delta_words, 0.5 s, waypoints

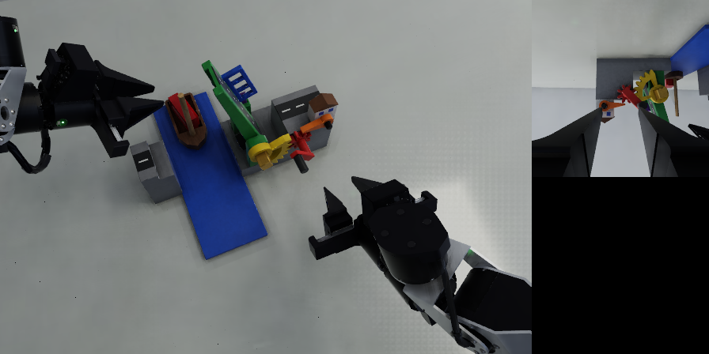R 105 522 225, -33 50 80, -93 0 -38, 41. L -159 471 341, 72 51 46, -53 -2 85, 27. Camera 636, 0 91 42, 100 0 0

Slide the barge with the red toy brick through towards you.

R up 1 tipaway 0 open 1 L right 8 down 19 away 9 ccw 1 tipright 1 open 1
